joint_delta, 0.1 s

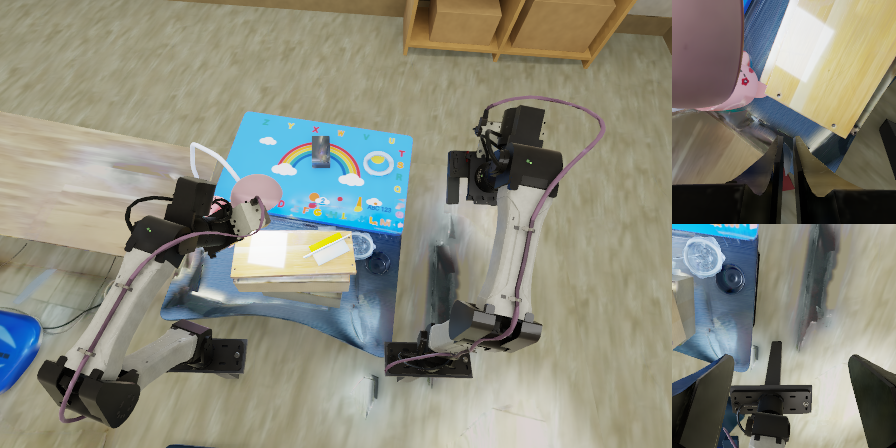R joints -11 85 110 -86 -5 -10, 276 -322 412, 49 -1 -87, -1 -100 0, 87. L joints -17 59 62 -60 12 48, 227 193 306, 45 -37 -81, -86 -42 -29, 7. Camera -145 -34 1086, 47 -1 -89, 2 -100 2

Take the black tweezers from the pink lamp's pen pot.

L368564548408407477493
